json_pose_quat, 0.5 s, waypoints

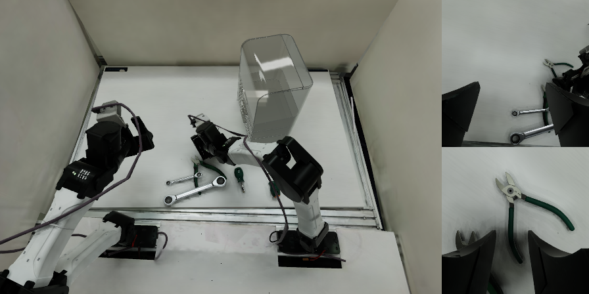R 342 59 27, 57 42 -70, 60 -80 1, 41. L 256 259 246, 87 4 -49, 16 -96 22, 87. Camera -130 -24 913, 47 2 -88, 3 -100 -1
{"right": {"position": [0.342, 0.059, 0.027], "rotation": [0.119, -0.874, -0.296, -0.366], "gripper": 0.041}, "left": {"position": [0.256, 0.259, 0.246], "rotation": [0.053, 0.853, 0.127, 0.503], "gripper": 0.087}}

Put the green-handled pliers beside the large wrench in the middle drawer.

{"right": {"position": [0.342, 0.061, 0.020], "rotation": [0.125, -0.874, -0.300, -0.362]}}
